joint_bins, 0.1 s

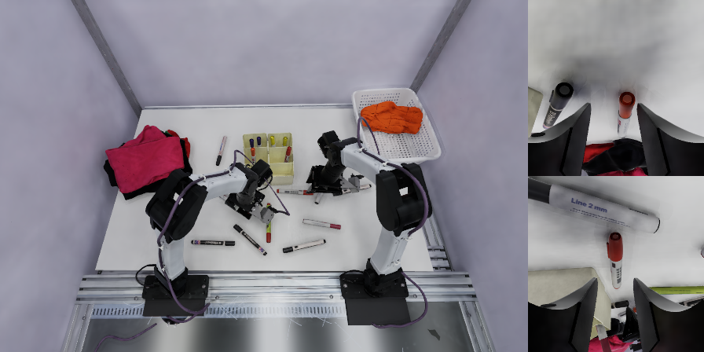R joints 18 107 73 -53 -8 114, 328 -135 59, 1 17 -99, -100 10 0, 36. L joints -41 111 69 -47 -10 82, 296 131 21, 13 10 -99, -84 54 -5, 48. Camera -160 16 970, 51 1 -86, 0 -100 -2

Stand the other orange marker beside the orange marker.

128 128 128 128 128 128 110 128 128 129 128 128 128 145
